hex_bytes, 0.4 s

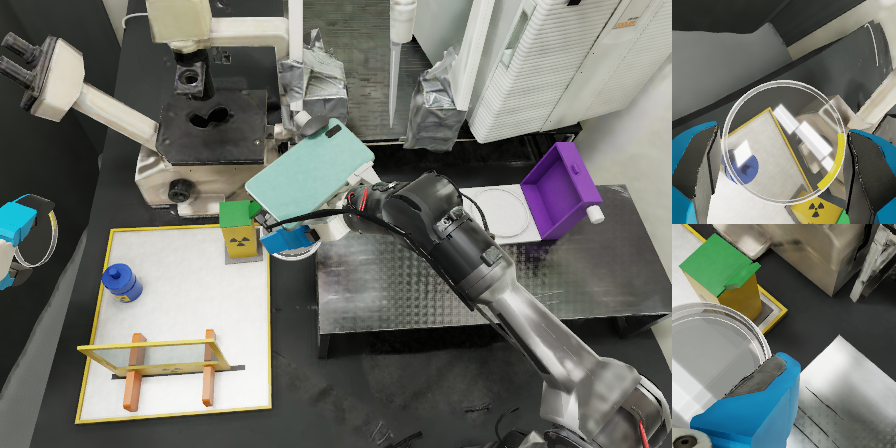R -34 637 373, -45 79 41, 72 5 70, 88. L -421 634 344, -15 71 69, 37 -61 70, 97. Camera 856, 5 86 51, 100 -6 0

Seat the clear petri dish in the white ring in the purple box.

750A8E6BD6F97F79616BB8008008008008008005D1
